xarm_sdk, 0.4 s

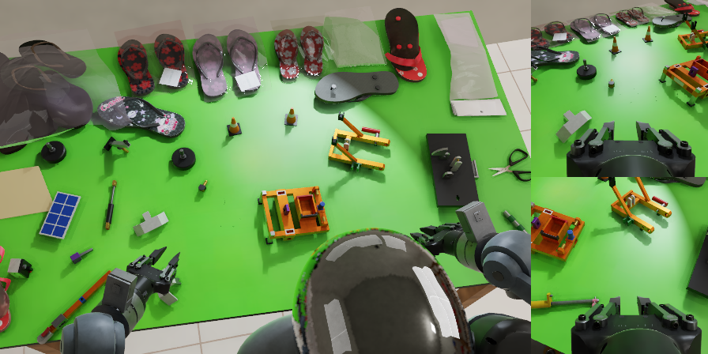R 297 -294 116, 51 17 -84, 29 -96 -1, 23. L 347 235 125, 66 -40 -64, -53 -85 -2, 31. Camera -38 104 1206, 43 -8 -90, -18 -98 0
right.set_servo_cartesian([296.8, -293.5, 115.6, -179.1, -32.4, 16.7])
right.set_gripper_position(188)
left.set_servo_cartesian([347.5, 234.6, 124.9, -178.1, -50.2, -33.6])
left.set_gripper_position(252)

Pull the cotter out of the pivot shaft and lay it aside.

right.set_servo_cartesian([296.1, -270.0, 103.0, -179.1, -21.4, 18.6])
right.set_gripper_position(184)
left.set_servo_cartesian([344.1, 168.6, 115.4, -178.1, -48.6, -41.2])
left.set_gripper_position(244)
